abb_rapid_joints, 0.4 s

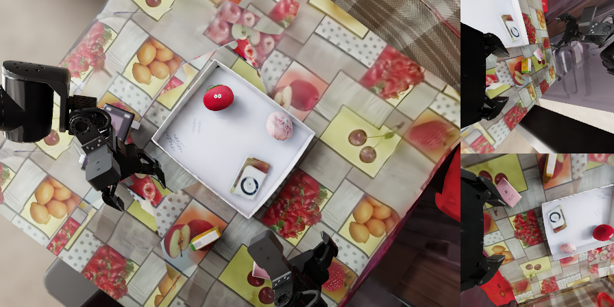R joints -11 -51 60 -129 14 71 28, 338 -195 115, 38 9 -92, 91 -24 35, 104. L joints -13 60 -65 -97 12 -17 -52, 200 119 126, -30 -77 -56, -93 36 0, 89. Camera 372 33 937, 2 1 -100, 65 -76 0
T_ROB_R: MoveAbsJ [-11.2,-50.7,59.9,-129.2,13.8,71.3,27.8], vmax, fine, tool0;
T_ROB_R: g_MoveTo 104.3;
T_ROB_L: MoveAbsJ [-13.3,59.6,-64.6,-97.2,12.2,-17.4,-52.1], vmax, fine, tool0;
T_ROB_L: g_MoveTo 89.3;

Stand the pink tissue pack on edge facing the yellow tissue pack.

T_ROB_R: MoveAbsJ [-27.6,-49.2,85.3,-126.6,25.6,75.3,39.9], vmax, fine, tool0;
T_ROB_R: g_MoveTo 99.7;
T_ROB_L: MoveAbsJ [-13.0,59.6,-64.2,-97.3,12.3,-17.4,-52.1], vmax, fine, tool0;
T_ROB_L: g_MoveTo 89.6;
